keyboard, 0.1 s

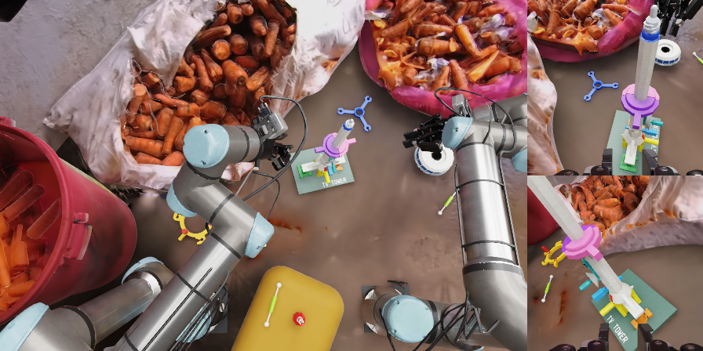R 412 994 346, -76 65 -5, 31 42 85, 28. L 54 871 297, 52 80 29, 45 3 -89, 29. Camera 1265, 0 97 24, 100 0 0

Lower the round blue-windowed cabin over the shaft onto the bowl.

R> d23 f14 s2 k4 e6 j2 z25 L> x1
